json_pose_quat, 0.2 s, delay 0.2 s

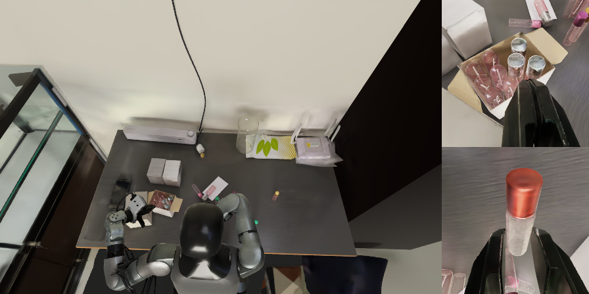R 163 77 46, 22 12 -97, 0 99 12, 19. L 214 258 132, 56 -62 -55, -74 -67 0, 0. Camera -114 -42 1103, 56 3 -83, 7 -100 1
{"right": {"position": [0.163, 0.077, 0.046], "rotation": [0.112, 0.008, 0.992, 0.059], "gripper": 0.019}, "left": {"position": [0.214, 0.258, 0.132], "rotation": [0.193, 0.805, -0.354, 0.435], "gripper": 0.000}}

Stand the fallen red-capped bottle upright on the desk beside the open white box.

{"right": {"position": [0.106, 0.133, 0.042], "rotation": [-0.146, 0.192, 0.947, 0.211], "gripper": 0.006}, "left": {"rotation": [0.193, 0.806, -0.354, 0.434]}}
